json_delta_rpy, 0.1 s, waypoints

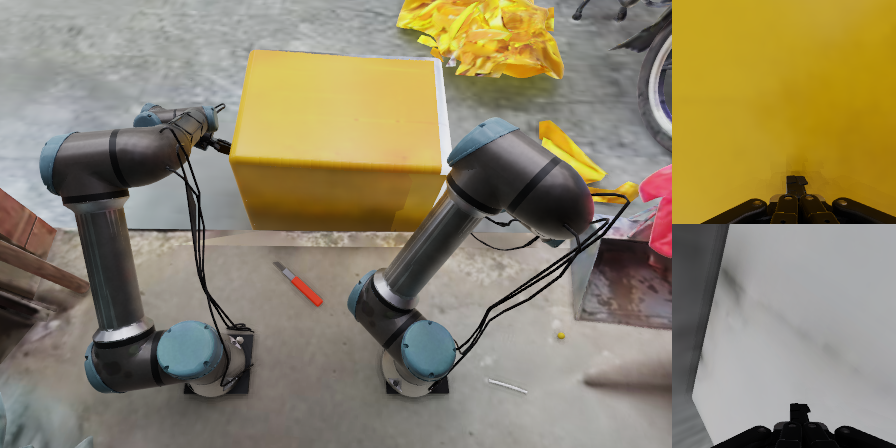R 611 -390 223, 54 68 -50, -33 71 62, 0. L 647 242 224, -20 -90 -38, -70 -14 70, 1. Camera -159 -43 1261, 47 -1 -88, 0 -100 1

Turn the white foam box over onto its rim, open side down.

{"right": {"position": {"x": 1.1, "y": 6.8, "z": 2.9}, "rotation": {"roll": -0.3, "pitch": -0.1, "yaw": 0.0}}, "left": {"position": {"x": -1.2, "y": -6.8, "z": -0.9}, "rotation": {"roll": -0.3, "pitch": 0.2, "yaw": -0.1}, "grip": 0.00}}
